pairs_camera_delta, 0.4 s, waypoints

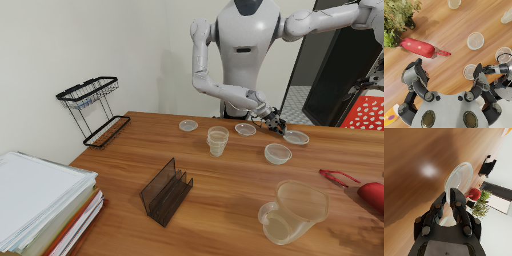R 506 31 837, 68 74 3, 51 -44 -74, 9. L 588 -73 513, -42 90 13, -68 -40 61, 113. Camera 565, -4 -81 -58

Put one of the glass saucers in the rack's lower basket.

R: position x=-1 y=-29 z=-20 rotation rx=+0.0 ry=-0.1 rz=+0.1 grip=-9 | L: position x=+0 y=+0 z=+0 grip=+1
